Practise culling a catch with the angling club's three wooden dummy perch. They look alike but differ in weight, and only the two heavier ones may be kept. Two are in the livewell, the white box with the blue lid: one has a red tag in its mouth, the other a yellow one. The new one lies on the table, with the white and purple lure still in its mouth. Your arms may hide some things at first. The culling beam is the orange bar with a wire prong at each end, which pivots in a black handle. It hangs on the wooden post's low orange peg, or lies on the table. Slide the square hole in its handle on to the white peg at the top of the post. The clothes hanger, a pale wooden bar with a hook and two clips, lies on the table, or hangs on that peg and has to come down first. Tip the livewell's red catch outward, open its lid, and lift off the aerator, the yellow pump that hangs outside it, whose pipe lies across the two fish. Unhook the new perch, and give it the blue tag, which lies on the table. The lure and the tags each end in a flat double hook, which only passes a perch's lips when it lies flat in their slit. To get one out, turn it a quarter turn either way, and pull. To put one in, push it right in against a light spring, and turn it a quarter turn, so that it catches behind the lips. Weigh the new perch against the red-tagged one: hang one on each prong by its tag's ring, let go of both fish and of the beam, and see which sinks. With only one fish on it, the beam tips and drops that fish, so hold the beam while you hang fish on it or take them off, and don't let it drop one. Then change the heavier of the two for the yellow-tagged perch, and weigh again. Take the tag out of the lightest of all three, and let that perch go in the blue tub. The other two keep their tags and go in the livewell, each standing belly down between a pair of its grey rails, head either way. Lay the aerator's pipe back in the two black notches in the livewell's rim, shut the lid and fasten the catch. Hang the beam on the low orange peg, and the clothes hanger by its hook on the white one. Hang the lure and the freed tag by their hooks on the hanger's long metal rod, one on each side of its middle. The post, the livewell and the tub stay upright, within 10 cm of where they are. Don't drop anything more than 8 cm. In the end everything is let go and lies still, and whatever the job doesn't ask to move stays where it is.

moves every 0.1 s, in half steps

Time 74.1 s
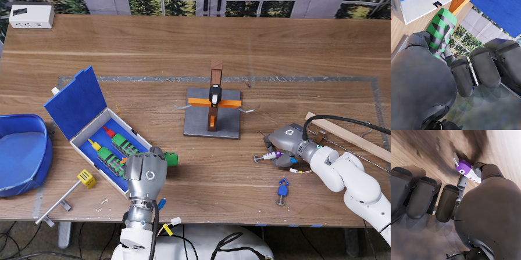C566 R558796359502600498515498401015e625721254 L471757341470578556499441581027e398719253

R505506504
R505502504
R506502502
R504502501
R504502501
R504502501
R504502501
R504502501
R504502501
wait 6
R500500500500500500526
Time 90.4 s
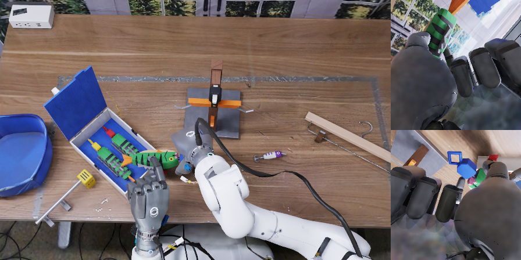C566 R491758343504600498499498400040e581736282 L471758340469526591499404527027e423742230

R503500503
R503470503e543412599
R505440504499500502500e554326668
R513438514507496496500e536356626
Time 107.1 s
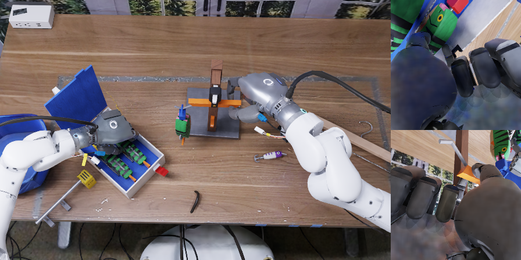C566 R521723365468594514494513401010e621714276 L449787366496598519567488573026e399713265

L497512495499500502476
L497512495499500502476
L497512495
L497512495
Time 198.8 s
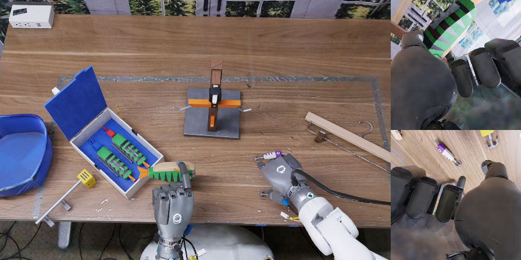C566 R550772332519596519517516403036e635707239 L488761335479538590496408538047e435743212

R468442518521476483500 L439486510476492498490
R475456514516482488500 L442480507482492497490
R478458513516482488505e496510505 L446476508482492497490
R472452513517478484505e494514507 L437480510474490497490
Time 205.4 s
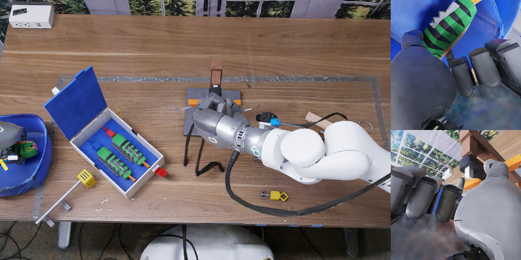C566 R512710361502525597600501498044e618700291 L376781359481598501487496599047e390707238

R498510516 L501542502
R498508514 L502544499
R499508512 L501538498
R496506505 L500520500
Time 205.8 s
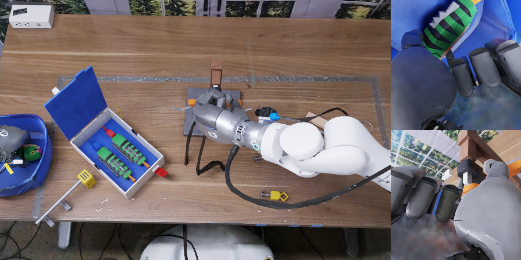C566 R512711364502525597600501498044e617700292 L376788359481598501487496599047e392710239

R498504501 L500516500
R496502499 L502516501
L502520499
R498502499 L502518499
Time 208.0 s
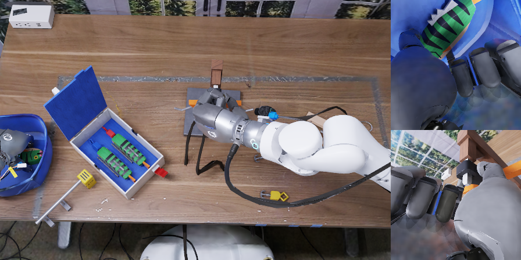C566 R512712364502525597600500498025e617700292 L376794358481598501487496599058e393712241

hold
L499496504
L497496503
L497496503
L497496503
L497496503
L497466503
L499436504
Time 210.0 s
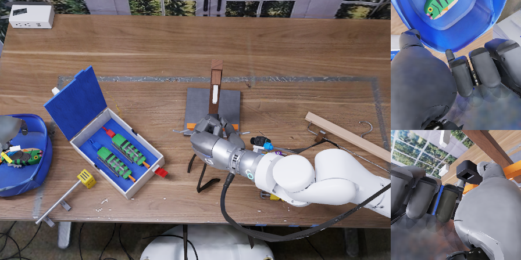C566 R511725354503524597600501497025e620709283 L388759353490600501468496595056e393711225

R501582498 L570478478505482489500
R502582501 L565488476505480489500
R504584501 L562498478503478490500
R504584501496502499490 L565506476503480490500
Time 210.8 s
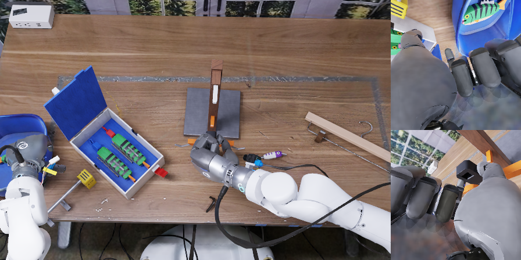C566 R511754356505525597600501495025e620719272 L409762344501600504438498578050e402723217

R502584499 L562534480502480492500
R504578499 L557534480502482492500
R502554499 L543524487502490494500
R503532513 L531526494499494496500
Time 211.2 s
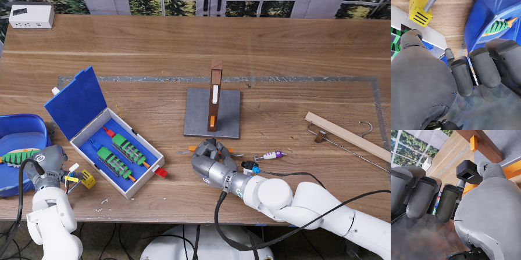C566 R511766356505526596600500495025e619722270 L417768340505600506429499570050e406727218

R502520523 L517528498501494498500
R505514528501502498490 L515530498
R504510524 L511526497501496498500
R501508519 L506520500
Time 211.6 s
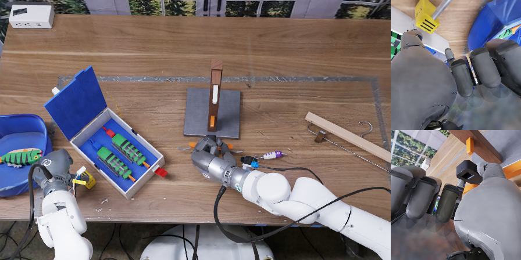C566 R512769360506526596600500494025e617723271 L420773340506600506427500568050e409730219

R502508517 L506516500
R502506515 L504514499500498500500
R502506515 L504512499
R502506515 L506514500501496498500
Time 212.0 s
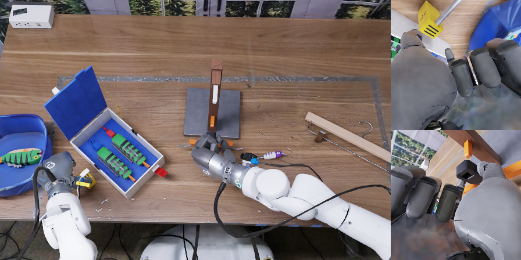C566 R512770363506526596600500494025e617723272 L421776339506600506426500567050e410731218

R503506513 L504512501
R502504509 L501506502
R501502504
hold
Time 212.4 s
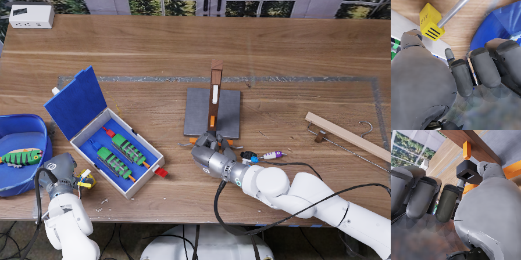C566 R512771364506526596600500494025e616723272 L421777339506600506425500566050e411732218

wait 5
R500502508499506502490
R502504515499510504490
R502504517499506504490
R503502518
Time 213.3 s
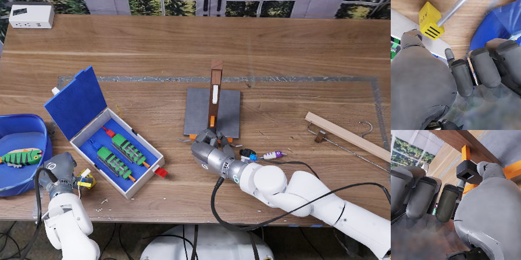C566 R512771367509526596600501490025e614725273 L421777339506600507425500566050e411732218

R503500518 L501520502
R502498517 L503534505
R503498513 L506540502499502498500
R503496518 L504532501
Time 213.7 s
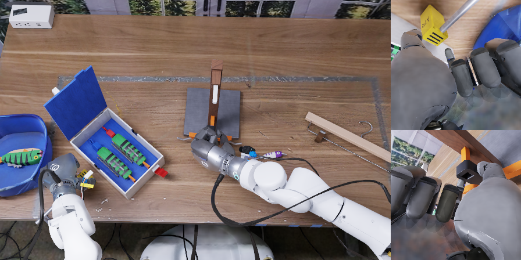C566 R511772368508527596600502491025e614725274 L422783341507600507426500567050e413734218

R506496522 L500526500
R510494525 L501522498
R512492526 L502518499
R513492528 L502512499
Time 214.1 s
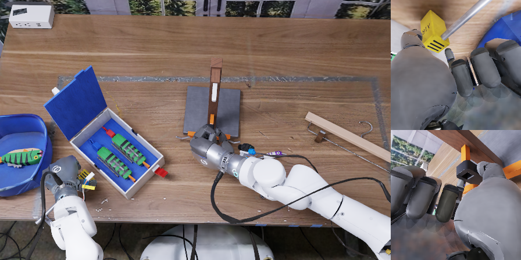C566 R511772370507528596600502492025e613725275 L422786341507600507426500567050e415734217

R514492531 L502508499
R516490533 L502504501
R517490529 L500504500
R514490525 L500502500498500499460
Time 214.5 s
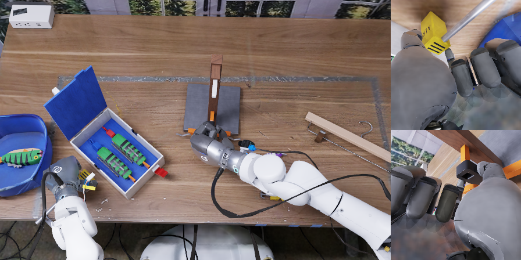C566 R511772372507528596600502492025e612724276 L422787341507600507426501567041e415735217

R513490520 L501502498498500499460
R514490518 L500500500500500500471
R514490518 L500500500500500500471
R512490518 L500500500500500500471
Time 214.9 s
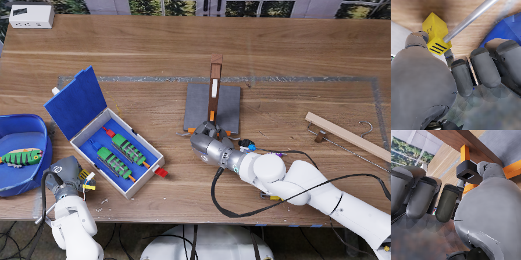C566 R511772372507528596600502492025e612724276 L422787341507600506426501567032e415735218

R512490518
R514490518
R514490516
R512490516
R512490518
R514490518
R514490516
R512490516
R512490516
R514490516
R514490516
R512490516
R512490516
R511490511502504499490
R509490505501504498490
R508490502
R502492499498502499490
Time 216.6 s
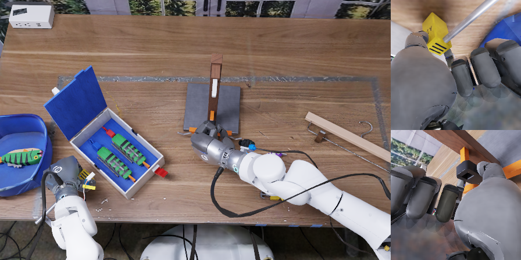C566 R512772372509529595600501490025e612724276 L422787341507600506426501567032e415735218

R502494492
R498494491498502499490
R500498494
hold
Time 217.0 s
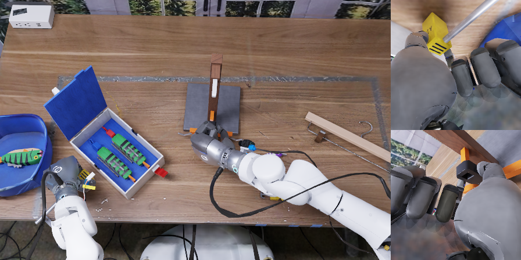C566 R512771372510529595599500489025e612724276 L422787341507600506426501567032e415735218

hold
hold
R501498498
R502496499498498499490
R504496501
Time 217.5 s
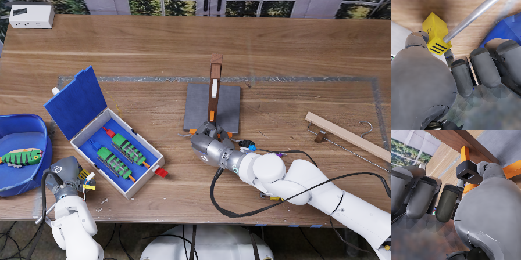C566 R512771371510530595599500490025e612724276 L422787341507600506426501567032e415735218

R503496505
R501498504
R503500505
R502500507
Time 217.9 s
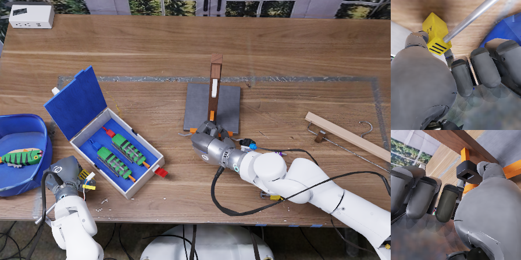C566 R512771372509530595600500490025e612724277 L422787341507600506426501567032e415735218

R502500509
R500498508
R500498508
R500500508
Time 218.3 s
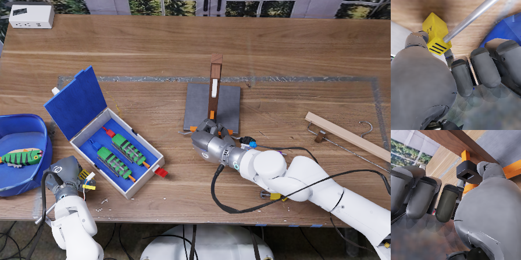C566 R512770373509530595599500490025e612723277 L422787341507600506426501567032e415735218

R502500507
R501500504
hold
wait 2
R502500507
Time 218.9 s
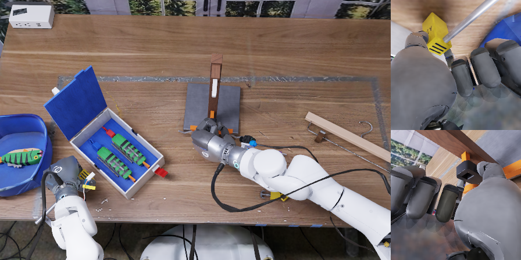C566 R512770374509530595600500490025e612723278 L422787341507600506426501567032e415735218

R503500511
R503500513
R503500513
R502500515
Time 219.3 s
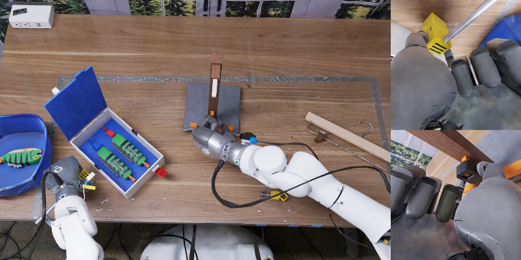C566 R513770376509530595600500490025e611723279 L422787341507600506426501567032e415735218

R502500515
R503500513
R503500513
R502500509
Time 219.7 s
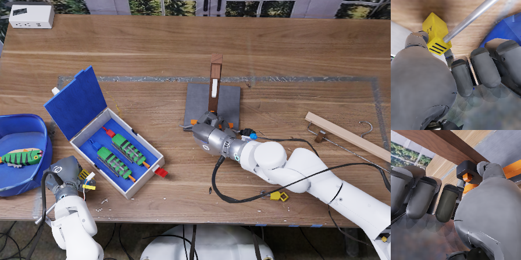C566 R513770378509530595600500490025e611723280 L422787341507600506426501567032e415735218

R501500504
hold
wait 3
R500500500500500500524
R500500500500500500524
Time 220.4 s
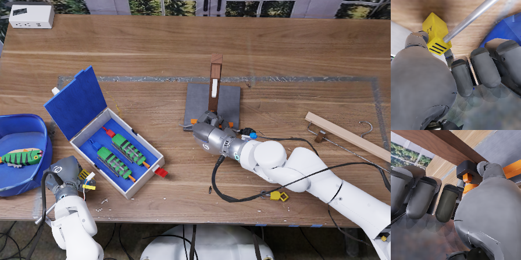C566 R513770379509530595600500490033e610723280 L422787341507600506426501567032e415735218

R500500500500500500519
hold
hold
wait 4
R500492471
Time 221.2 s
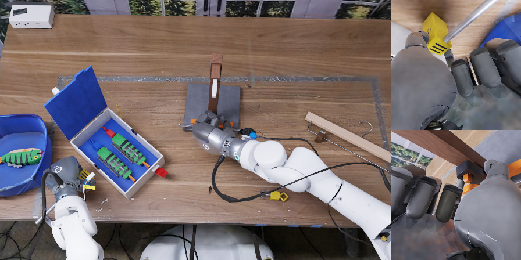C566 R513770378510530595599500490044e611723280 L422787341507600506426501567032e415735218

R497484443
R493488448
R510494449502510507500
R528496441506522510500
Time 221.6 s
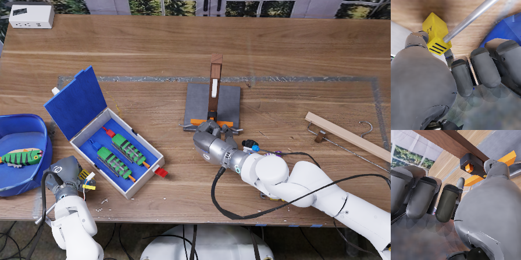C566 R515767369515528595599503484044e614724274 L422787341507600506426501567032e415735218

R520508441500516508500
R522510442501520511500
R538502446505530514500
R524510449501520511500
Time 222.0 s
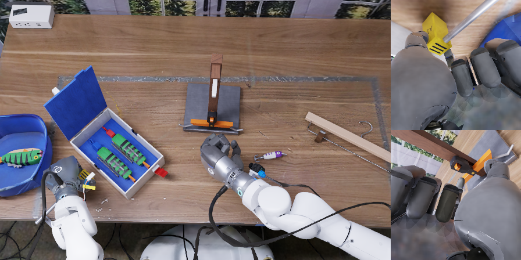C566 R521767359528527592594511468044e618727262 L422787341507600506426501567032e415735218

R524510449501520511500
R538504446505528514500
R523510452501518511500
R524514449500520508500
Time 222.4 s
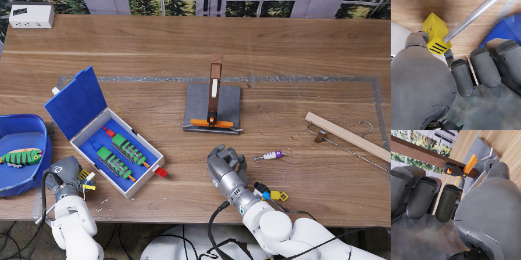C566 R527767351540527588587520454044e619729252 L422787341507600506426501567032e415735218

R538504446505528512500
R520510451501518511500
R522514448499520510500
R536504445505528514500
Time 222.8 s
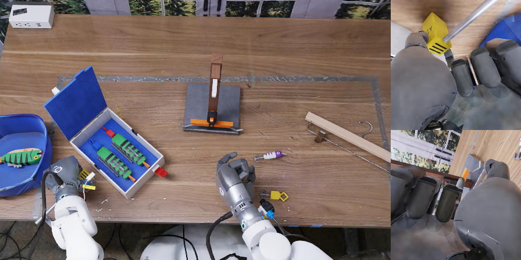C566 R534767343553527580575528441044e618731243 L422787341507600506426501567032e415735218

R521510452501518511500
R524514451499520510500
R539504448505530514500
R525510455499520510500
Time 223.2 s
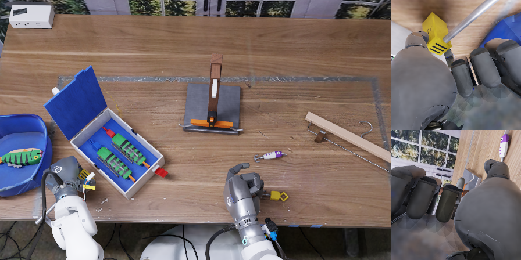C566 R540767334564530571562536430044e616733234 L422787341507600506426501567032e415735218

R530512458497520510500
R548498461502530515500
R533502472501520511500
R540498484499518510500
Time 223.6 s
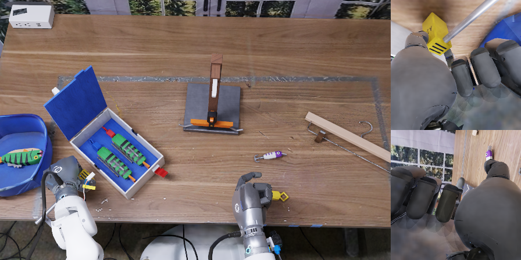C566 R547767328571535561547541422044e614734228 L422787341507600506426501567032e415735218

R558486491500524515500
R550486493498520514500
R548486507497514512500e507490481
R558478522497514512500e514486487
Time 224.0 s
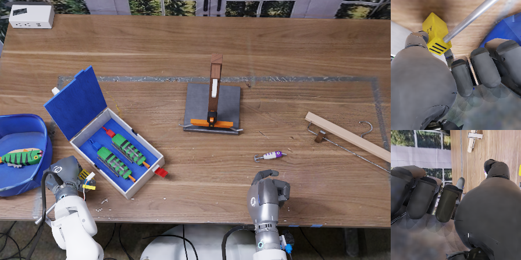C566 R558765328575543551532543416044e616732225 L422787341507600506426501567032e415735218

R569472527496518514500
R545478518498512508500
R539478525498506506500
R547478534495506509500
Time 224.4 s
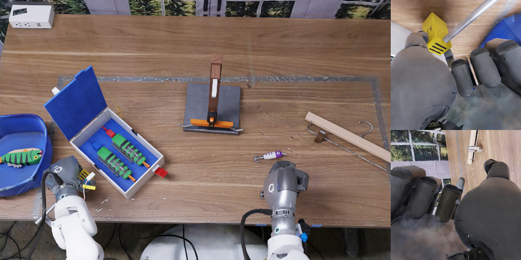C566 R567762333576549543523542412044e620729226 L422787341507600506426501567032e415735218

R558464545497510512500e522478510
R539470531500508506500e507492498
R542476528498508506500
R549480532495508511500
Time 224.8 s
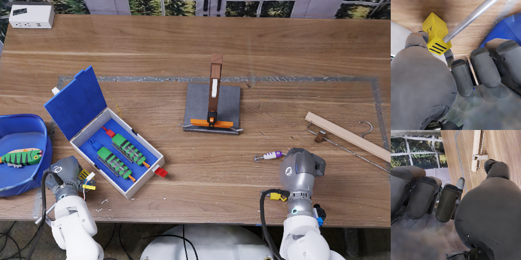C566 R577758339574556537515540410044e623726229 L422787341507600506426501567032e415735218

R561466544497510512500
R541470532500506506500e510488509
R541478532498510508500e502498507 L500474500
R551492535492514514500 L500446500
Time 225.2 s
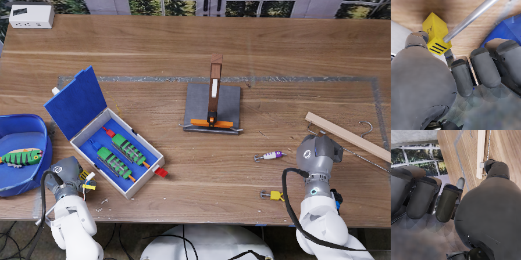C566 R586754346572563530506537407044e626722232 L423785340508600505426503567032e414734218

R564484547493516517500 L496428505
R563488544493518517500 L502422509505500504490
R561496542491520516500 L508420508507500504490
R551500535491518516500 L512430509508500502490
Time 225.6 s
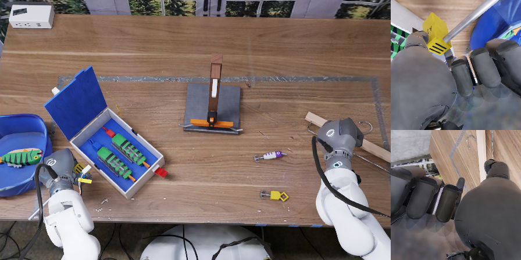C566 R597754353566573516490530405044e627722237 L423771341506600508425499566032e410732221

R543502532494518515500 L531444517514500504490
R542508530491518516500 L545450525521498508490
R540512529491518518500 L560456525523498508490e550542514
R540512528491518516500 L565466526519500505490e569552515
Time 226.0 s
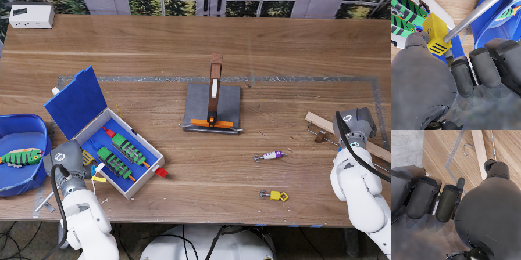C566 R605757359558581503475522406044e625724243 L430760345500598522424486564032e415736226

R535516524491518516500 L566474531517500505490
R535518524491518516500 L560472537517498507490
R522508517495510509500 L541486524510500503490
R522508517495512511500 L539500531501502498490e553526525
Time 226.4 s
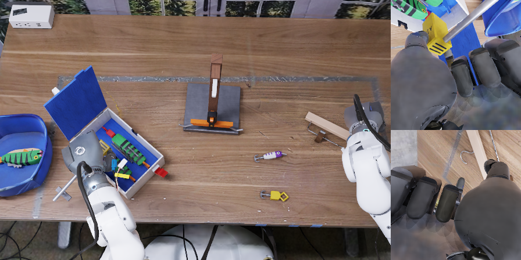C566 R611760362551586493464514408044e623725248 L441756351497595530425478562032e426743231

R524518517492514514500 L541504547496500499490e566530545
R533520524491518516500e503490536 L546500558496500499490
R521510516495512511500e510482525 L529498539
R523510515494510509500 L527508538492502498490
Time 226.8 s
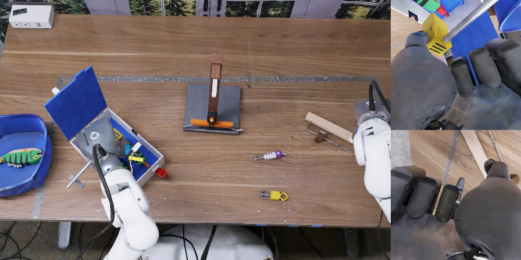C566 R615764365541590484454505411044e623724253 L448757359498596527425481563032e436747240

R524520517490512514500 L532518550485502494490
R532522521489518516500 L538518564483502493490
R521510516495512509500 L521508543490502497490e541502547
R519512515495512511500e508482525 L522512541490502497490e545500541
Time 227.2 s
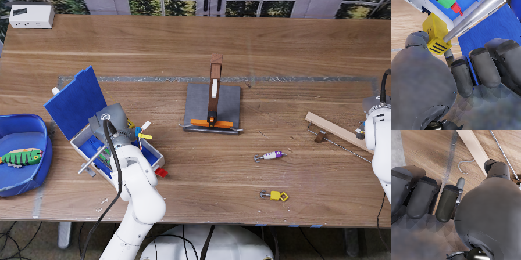C566 R620768368531592475446496416044e622724259 L455760369502598517426490566032e443748252

R524518517492514514500e509478529 L524520548485500496490
R532516519492514512500 L528518555485502496490
R522510517495510511500 L519510545490502497490
R515520506496508507500 L510518524494500498490e529498516
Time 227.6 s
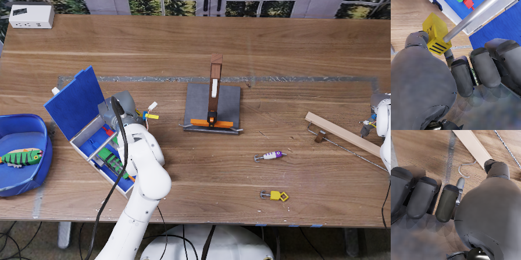C566 R625771371521593469439487421044e622721264 L459764377505599509426498567032e449746261

R512526501496506505500e507488504 L505524512e528502497
R509530496496504505500e510486501 L501526504
R511522497 L499522504498500499490
R509518498498502501500 L501516504
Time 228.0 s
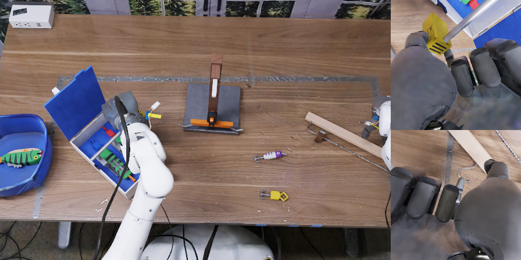C566 R627776371518593467438484423044e623720264 L460768379506600508426499568032e452747261

R507516498497504503500 L499512504
R505516497 L499512504e516502496
R504514499e511488499 L499512504e518502497
R503514497499502502500e513484499 L499514502498498499490
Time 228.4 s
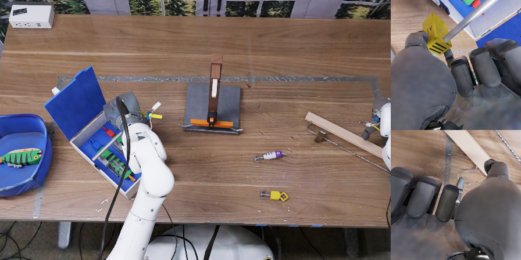C566 R628779371515593466436482425044e623719264 L461770379506600507426499568032e454747260

R505510497 L498510501
R502504501 L498504501
R500500500 L497498503
L498498501
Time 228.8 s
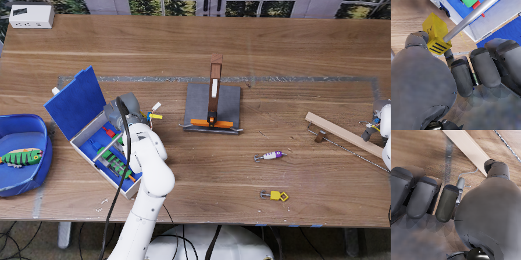C566 R629780370515593465436482425044e624718264 L461771379506600507426500567032e454747260

L498498501
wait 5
R506526493499498502500 L495514495500502500490
R511548489501498502500 L493528488
R512542485 L494526486
R508536486 L498528493
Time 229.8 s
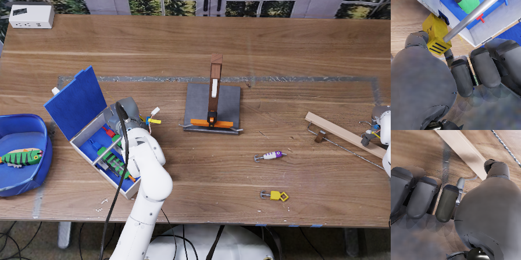C566 R630786369514593466437482424044e624719262 L460775378506600507427499568032e454748257

R507532489500498500500 L498532499
R506532487 L497536495
R505526489 L500532494
R504522493 L501526498
